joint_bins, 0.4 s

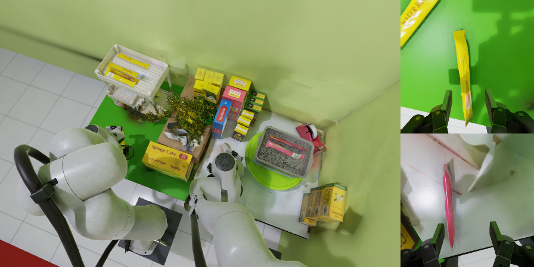R joints -34 -14 80 -158 27 152 38, 301 -8 76, 2 -3 -100, -26 -97 2, 70. L joints 16 6 30 -161 -13 165 39, 243 526 26, 1 -1 -100, 36 -93 1, 53. Camera 107 26 1134, 33 12 -93, 34 -94 0

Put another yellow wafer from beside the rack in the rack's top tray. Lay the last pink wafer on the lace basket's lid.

62 128 195 135 131 132 127 199 128 128 129 128 131 128 125 148
